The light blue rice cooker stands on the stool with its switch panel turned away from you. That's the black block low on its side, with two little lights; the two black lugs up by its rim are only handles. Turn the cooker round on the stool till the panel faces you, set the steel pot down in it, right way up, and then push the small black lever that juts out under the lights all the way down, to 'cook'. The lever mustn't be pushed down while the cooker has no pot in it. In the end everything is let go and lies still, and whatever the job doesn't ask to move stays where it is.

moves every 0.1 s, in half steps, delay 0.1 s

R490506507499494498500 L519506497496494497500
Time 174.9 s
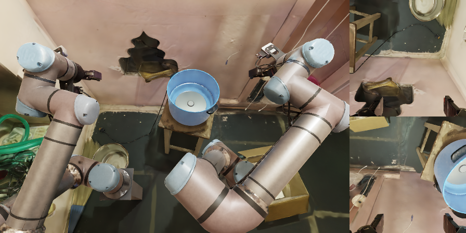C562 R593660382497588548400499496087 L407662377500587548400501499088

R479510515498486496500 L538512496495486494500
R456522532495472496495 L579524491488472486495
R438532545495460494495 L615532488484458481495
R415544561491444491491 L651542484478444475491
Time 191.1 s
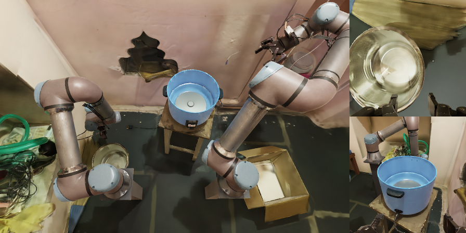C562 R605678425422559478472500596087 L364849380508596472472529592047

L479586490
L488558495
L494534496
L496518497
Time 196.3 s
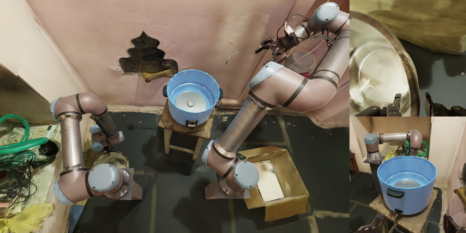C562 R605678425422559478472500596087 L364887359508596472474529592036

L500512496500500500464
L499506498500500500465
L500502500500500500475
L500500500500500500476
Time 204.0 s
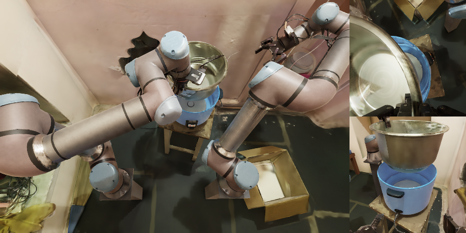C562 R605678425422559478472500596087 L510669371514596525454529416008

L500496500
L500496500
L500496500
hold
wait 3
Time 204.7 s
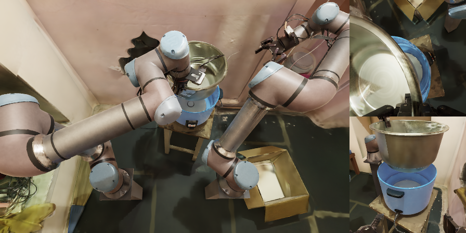C562 R605678425422559478472500596087 L510668371514596525454529416008

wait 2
L504518498
L509536495
L512566494
L516590492
L514614493
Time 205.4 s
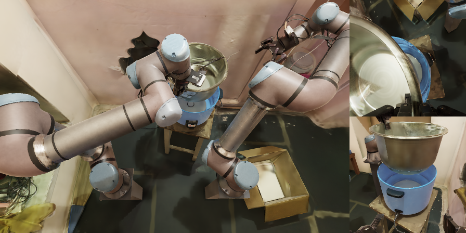C562 R605678425422559478472500596087 L511673371514596525454529416008

L511630495
L505638497
L502642499
L500634500
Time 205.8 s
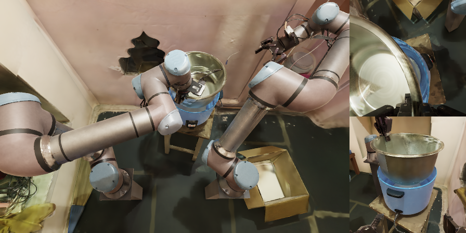C562 R605678425422559478472500596087 L512688370514596525454529416008

L500626500
L500608500
L500594500
L497574499
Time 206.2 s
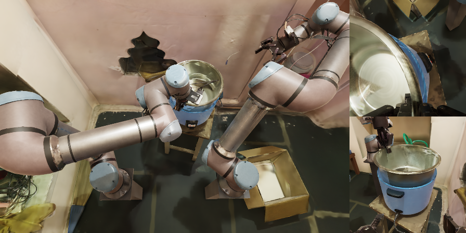C562 R605678425422559478472500596087 L513702370514596525454529416008

L497560499
L497540499
L498526501
L500514500498498501514
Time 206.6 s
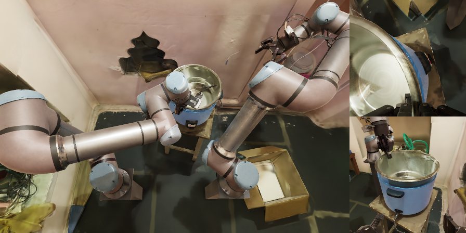C562 R605678425422559478472500596087 L512708370514596525454529416008

L500506500498498501510
L500500500498498501527
L500494500500500500527
L498492501500500500526
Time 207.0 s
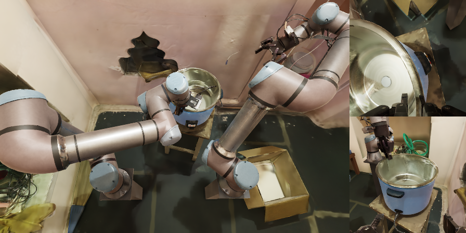C562 R605678425422559478472500596087 L513709370514596525454529416019

L498490501500500500525
L498492501501500502512
L498496501501500502509
hold
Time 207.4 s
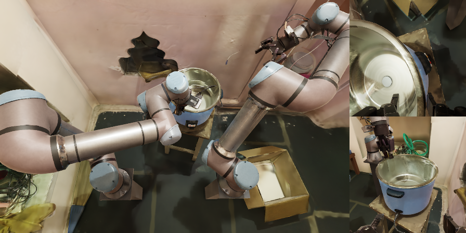C562 R605678425422559478472500596087 L513708370514596525454529416044

hold
hold
hold
L497480495
L495462491
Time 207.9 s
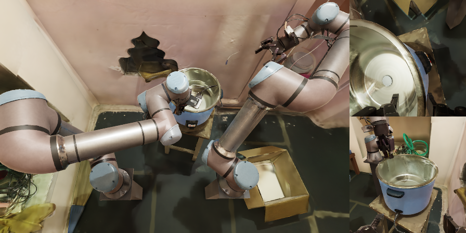C562 R605678425422559478472500596087 L512707370514596525454529416044

L499454458505512506495
L503456427513524512495
L509484403526546520485
L516514391538564530485
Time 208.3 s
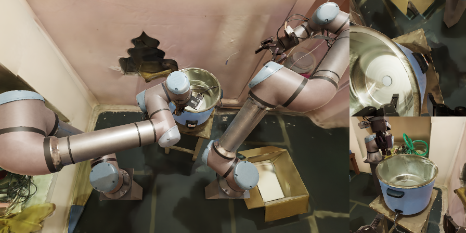C562 R605678425422559478472500596087 L513702364512595528448530420040

L517546397546578537480
L519566405550586542481
L522584428553590543480
L523596448553592543481
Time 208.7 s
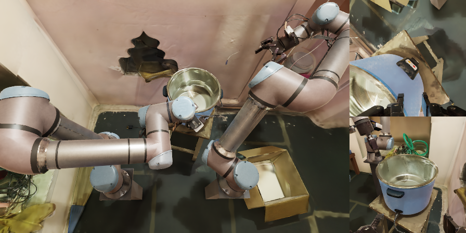C562 R605678425422559478472500596087 L515708352509590542421532448020

L532602475552588541483
L538606496549584538483
L539602516539568532490
L538596530531554527490
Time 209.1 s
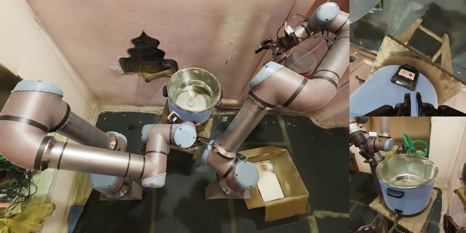C562 R605678425422559478472500596087 L519720350513581557404525487004

L529580535521534519500
L517566534513520512500
L509544527507510505500
L502528517504506503500
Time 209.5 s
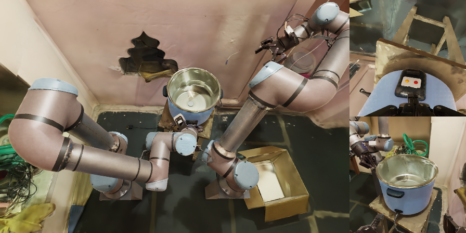C562 R605678425422559478472500596087 L523729354516578561402518502001

L501516511
L498508505
L499506503
L498504501
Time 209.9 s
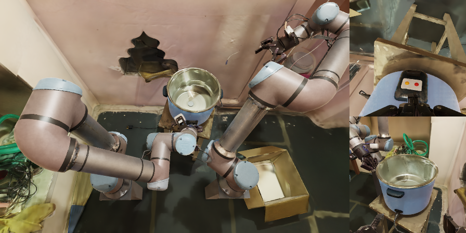C562 R605678425422559478472500596087 L523730355516577562402518504001

hold
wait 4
L506514504
L512528505500496500500
L518544509
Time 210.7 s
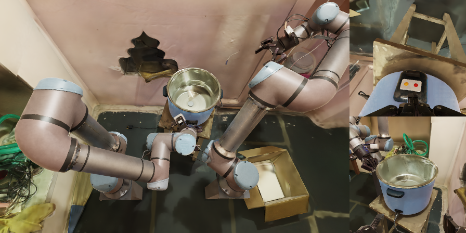C562 R605678425422559478472500596087 L523732355516577562402518504001

L522556511498494501500
L522560511
L522560511
L516558510
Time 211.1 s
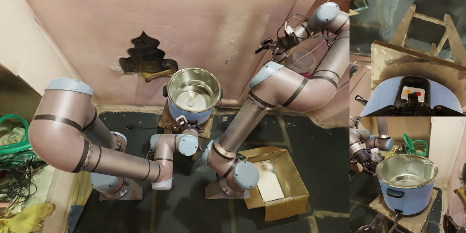C562 R605678425422559478472500596087 L525738356514577562401517502001

L512554510
L508548507
L504542507
L503536505
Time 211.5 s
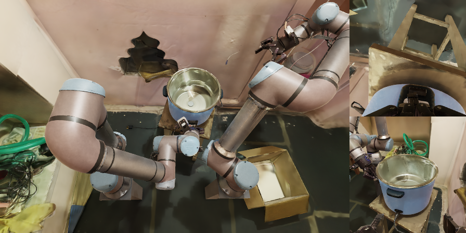C562 R605678425422559478472500596087 L527745357514578561402517501001

L502532504
L501530502
L500528500
L500526500
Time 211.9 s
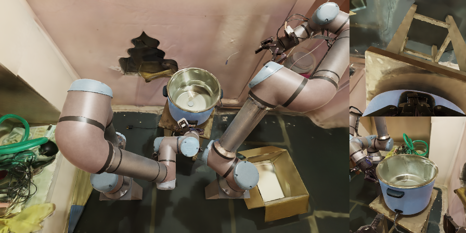C562 R605678425422559478472500596087 L527748358514578561402517501001

L500524500
L500518500
L500512500
L500506500
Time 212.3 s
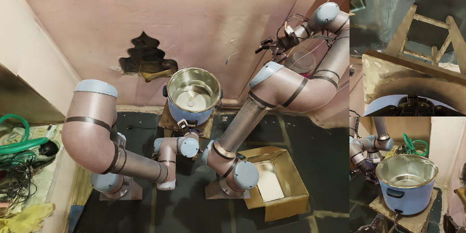C562 R605678425422559478472500596087 L527751358514578561402517501001

L500504500
hold
hold
L498488496500498500514
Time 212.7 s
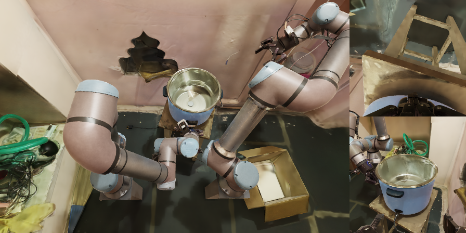C562 R605678425422559478472500596087 L527751358514578561402518501001

L495474491500498500509
L492438479500498500540
L491404469500500500540
L491376460500500500540
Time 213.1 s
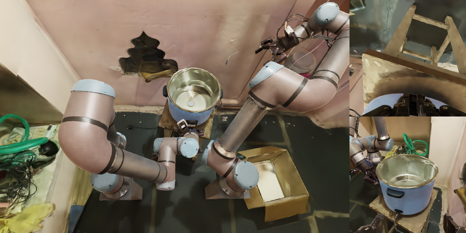C562 R605678425422559478472500596087 L526747356514578561401517500010

L488358454500500500540
L488372459500500500540
L488388463500500500540
L492422475499500498536
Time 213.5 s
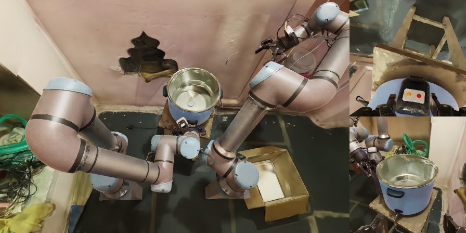C562 R605678425422559478472500596087 L525732351513578561401517500051

L495450482499500498537
L499472489499500498524
L501486493500500500510
L501492497
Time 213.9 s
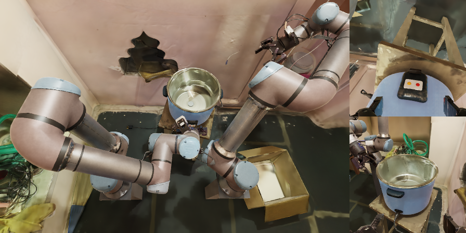C562 R605678425422559478472500596087 L524726350514578561401517500088

L501496497
hold
hold
hold
